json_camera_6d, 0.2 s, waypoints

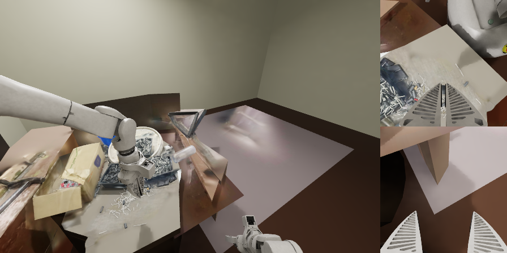R 243 551 756, -2 51 86, 100 2 1, 119. L -219 293 662, 1 86 50, -34 48 -81, 8. Base. Camera 698, 0 -87 -49
{"right": {"position": [0.243, 0.551, 0.756], "rotation": [0.007, -0.858, 0.514, 1.000, 0.016, 0.012], "gripper": 0.119}, "left": {"position": [-0.219, 0.293, 0.662], "rotation": [0.941, 0.162, -0.299, -0.340, 0.475, -0.812], "gripper": 0.008}, "base": [0.000, 0.000, 0.000]}

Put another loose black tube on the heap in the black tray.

{"right": {"position": [0.243, 0.551, 0.756], "rotation": [0.007, -0.857, 0.515, 1.000, 0.016, 0.012], "gripper": 0.119}, "left": {"position": [-0.231, 0.270, 0.704], "rotation": [0.981, 0.077, -0.180, -0.192, 0.559, -0.807], "gripper": 0.005}, "base": [0.000, 0.000, 0.000]}
